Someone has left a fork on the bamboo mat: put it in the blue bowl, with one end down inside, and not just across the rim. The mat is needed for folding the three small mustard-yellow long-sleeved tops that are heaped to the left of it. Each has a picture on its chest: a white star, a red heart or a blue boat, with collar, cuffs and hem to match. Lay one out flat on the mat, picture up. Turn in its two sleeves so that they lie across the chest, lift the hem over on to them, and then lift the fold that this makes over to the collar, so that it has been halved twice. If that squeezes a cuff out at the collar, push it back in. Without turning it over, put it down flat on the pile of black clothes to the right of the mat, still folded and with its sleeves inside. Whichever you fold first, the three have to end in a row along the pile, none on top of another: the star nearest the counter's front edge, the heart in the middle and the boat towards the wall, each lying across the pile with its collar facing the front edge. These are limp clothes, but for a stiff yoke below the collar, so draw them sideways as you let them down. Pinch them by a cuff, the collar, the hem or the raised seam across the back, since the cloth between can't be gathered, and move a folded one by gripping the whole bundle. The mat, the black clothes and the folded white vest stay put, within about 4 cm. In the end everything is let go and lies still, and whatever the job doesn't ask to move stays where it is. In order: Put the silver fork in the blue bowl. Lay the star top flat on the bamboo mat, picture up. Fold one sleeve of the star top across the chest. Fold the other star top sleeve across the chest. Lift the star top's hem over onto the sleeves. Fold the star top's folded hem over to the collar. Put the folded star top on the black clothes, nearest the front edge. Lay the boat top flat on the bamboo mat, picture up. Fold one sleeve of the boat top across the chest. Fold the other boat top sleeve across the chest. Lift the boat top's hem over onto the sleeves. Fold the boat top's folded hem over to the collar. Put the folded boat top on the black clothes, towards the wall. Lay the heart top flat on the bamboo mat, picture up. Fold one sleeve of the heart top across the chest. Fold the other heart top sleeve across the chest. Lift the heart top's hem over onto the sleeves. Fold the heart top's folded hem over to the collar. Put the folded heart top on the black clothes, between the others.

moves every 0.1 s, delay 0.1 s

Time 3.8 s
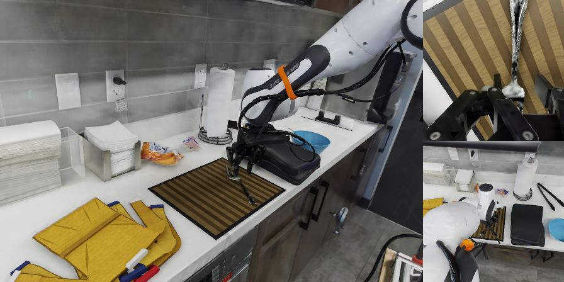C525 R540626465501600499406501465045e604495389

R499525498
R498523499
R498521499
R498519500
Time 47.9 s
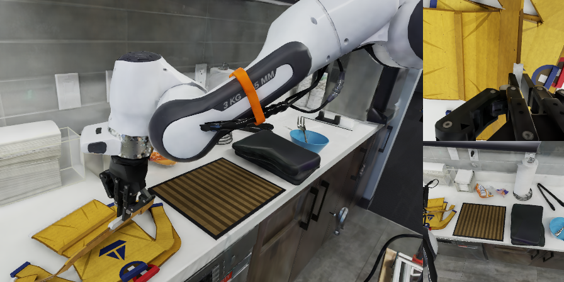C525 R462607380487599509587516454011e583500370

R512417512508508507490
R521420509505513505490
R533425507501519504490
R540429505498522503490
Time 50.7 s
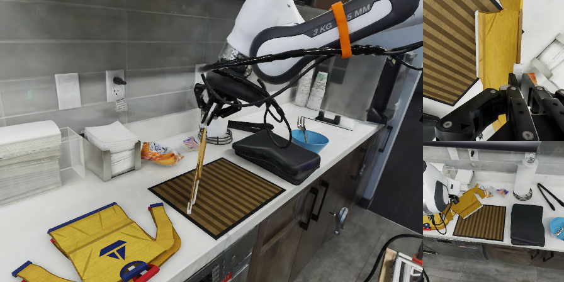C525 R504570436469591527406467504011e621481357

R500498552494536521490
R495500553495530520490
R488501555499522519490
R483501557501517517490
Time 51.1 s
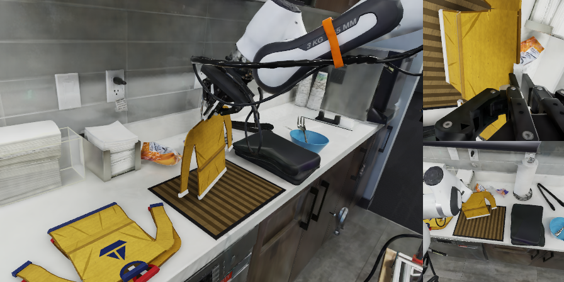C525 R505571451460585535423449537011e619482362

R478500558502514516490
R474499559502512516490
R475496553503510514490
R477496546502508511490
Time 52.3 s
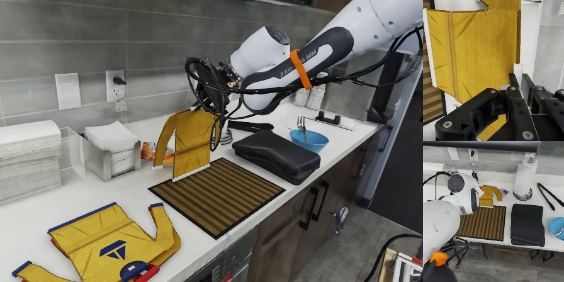C525 R495573474448572547447430548011e609488377

R501498502
hold
R501501500
hold
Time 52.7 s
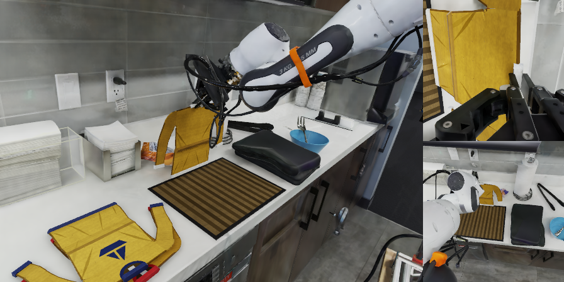C525 R495572475448572547447430549011e609488377

hold
hold
hold
hold
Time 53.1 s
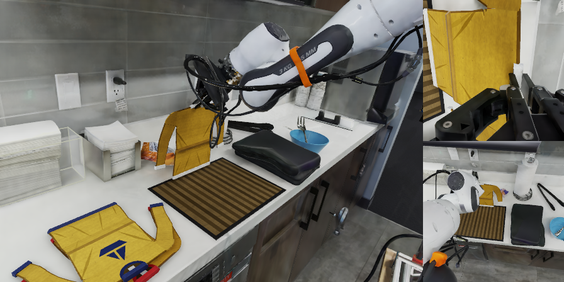C525 R495572475449572547447431549011e609488377

hold
hold
hold
hold
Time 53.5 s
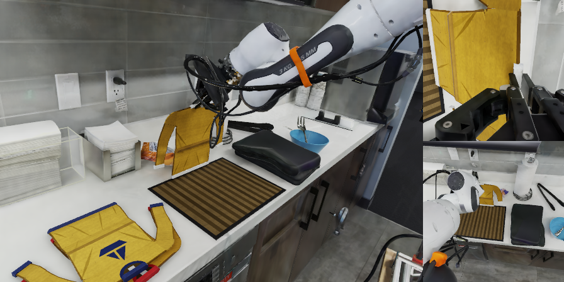C525 R495572475449572547447431549011e609488377

hold
hold
hold
hold
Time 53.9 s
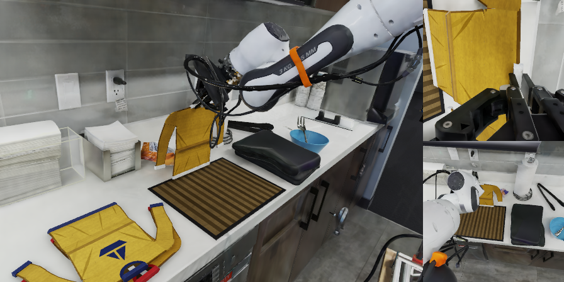C525 R495572475449572547447431549011e609488377

hold
hold
hold
hold
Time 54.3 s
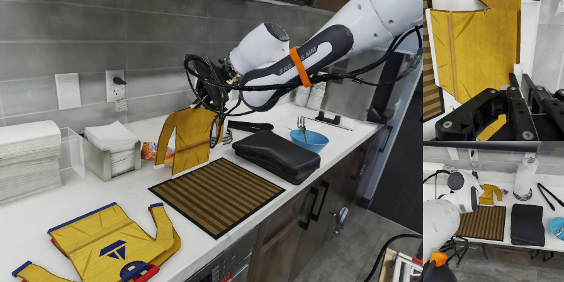C525 R495572475449572547447431549011e609488377

hold
hold
hold
hold
hold
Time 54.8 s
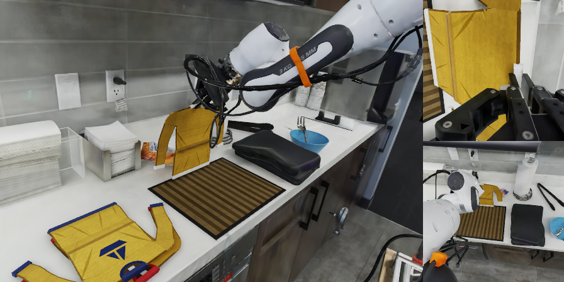C525 R495572475449572547447431549011e609488377

hold
hold
hold
hold
hold
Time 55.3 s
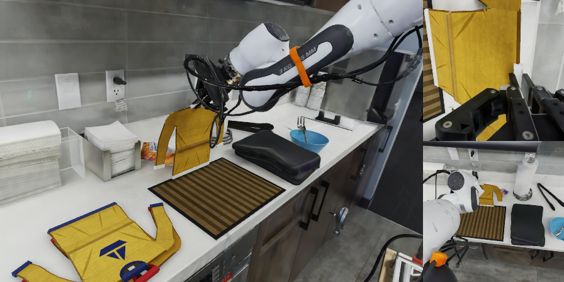C525 R495572475449572547447431549011e609488377

hold
hold
hold
hold
hold
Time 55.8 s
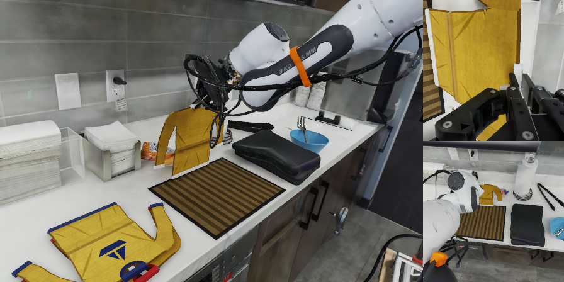C525 R495572475449572547447431549011e609488377

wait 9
R504508496499500499490
R508516493498500498490
R517523484497500497490
R525527476496500497490
R533532469495500498490
R539536464495500498490
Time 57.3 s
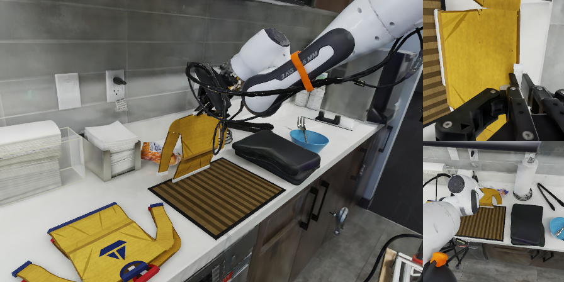C525 R499578472451575544445434551011e609488376

R542539462495500499490
R544540461496499499490
R544541461497499499490
R544541462497499498490
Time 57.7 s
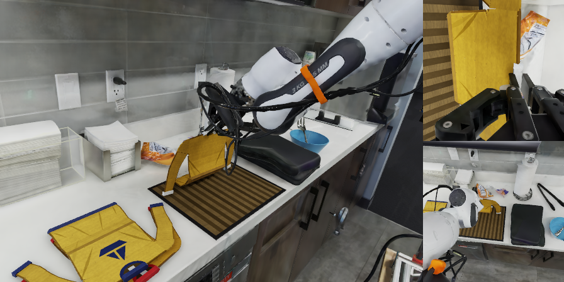C525 R508591462453579539444439556011e612486374

R543542464498499498490
R542541466498499497490
R541542467498499497490
R541542468498500497490
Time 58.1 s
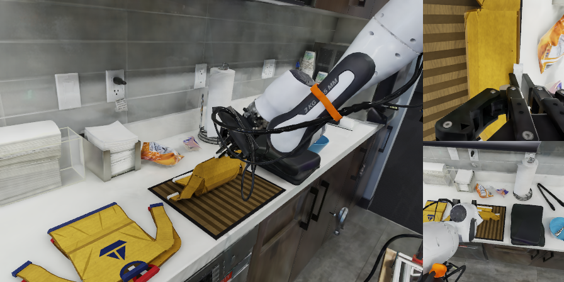C525 R519605452455582535442443558011e613486373

R539540470499500497490
R537539471499499496490
R534537472499499495490
R533536474499499494490
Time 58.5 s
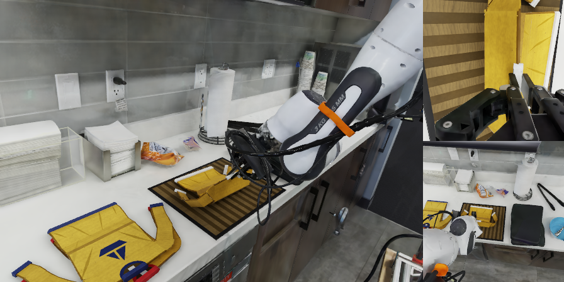C525 R529617442458585532440447560011e612486373

R530534478500499494490
R528533480501499495490
R528534483501500494490
R525532486501500495490
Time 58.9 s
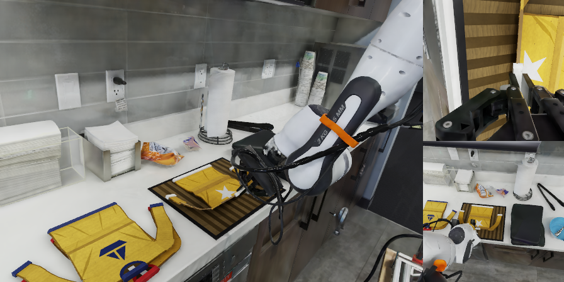C525 R536625435462587530437452561011e610487373

R518523493502499496490
R512513499503499497490
R509507503503499498490
R507503503503500499490
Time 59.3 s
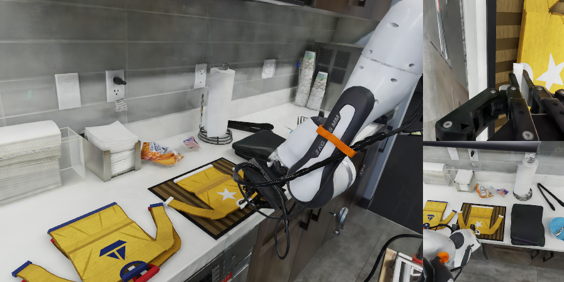C525 R540632431465589529436454561011e607488375

R506502504503500499490
R506502504503500499490
R506502502
R504502501
